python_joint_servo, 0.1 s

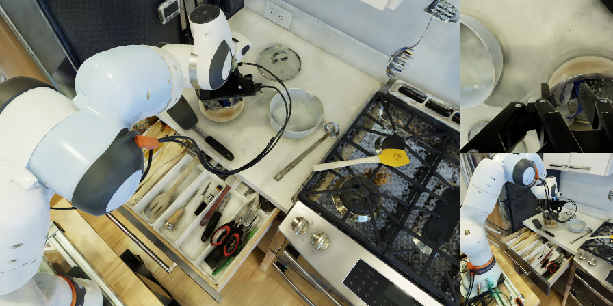R joints -12 33 23 -101 -30 139 -14, 701 89 151, 21 -8 -97, -65 74 -20, 35. Camera 232 -321 979, 34 31 -89, 68 -74 0
arm.servo_j([-0.211, 0.569, 0.407, -1.758, -0.529, 2.434, -0.237])
arm.gripper.move(0.035)

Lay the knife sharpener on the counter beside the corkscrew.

arm.servo_j([-0.181, 0.545, 0.419, -1.782, -0.577, 2.439, -0.291])
